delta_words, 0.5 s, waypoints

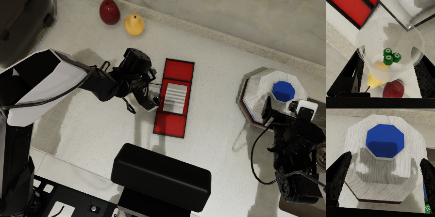R 344 622 187, 31 43 85, 94 0 -35, 86. L -48 714 319, 30 80 51, -81 50 -31, 57. Camera 781, 1 96 28, 100 -1 0

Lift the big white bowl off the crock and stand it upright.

R right 0 close 1 L right 4 up 3 near 8 tipaway 9 tipleft 3 close 11
